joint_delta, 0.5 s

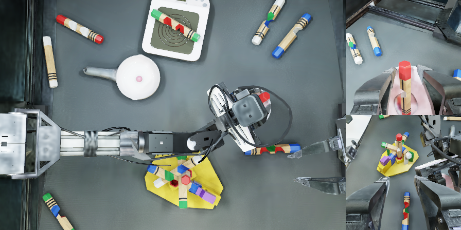R joints 7 -54 54 4 32 -5, -47 -196 260, -15 84 -53, 98 17 1, 35. L joints 0 32 -2 88 27 -103, 91 -164 127, 45 -77 -45, -86 -50 0, 30. Camera 7 -5 863, 7 6 -100, 0 -100 -6

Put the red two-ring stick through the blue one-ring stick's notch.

R500500500500500500501 L504502494492496510500
